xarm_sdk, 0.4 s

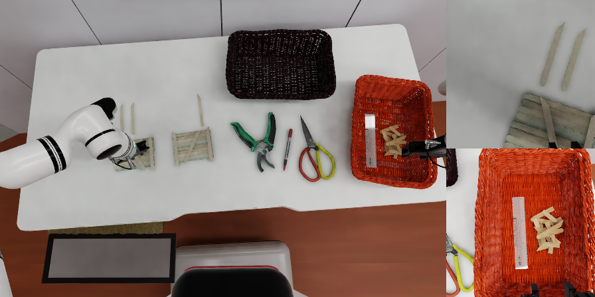R 313 -446 160, 9 -1 -100, -15 -99 0, 35. L 383 242 37, 17 10 -98, 44 -90 -1, 20. Camera 146 -5 853, 28 1 -96, -5 -100 -2
right.set_servo_cartesian([313.5, -446.4, 159.8, -179.9, -5.2, -8.6])
right.set_gripper_position(474)
left.set_servo_cartesian([383.2, 241.9, 37.4, -179.3, -11.5, 25.9])
left.set_gripper_position(274)

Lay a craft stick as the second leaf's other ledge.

right.set_servo_cartesian([313.6, -446.4, 159.5, -179.9, -5.2, -8.5])
right.set_gripper_position(467)
left.set_servo_cartesian([442.0, 259.6, 38.0, -180.0, -11.7, 6.9])
left.set_gripper_position(285)
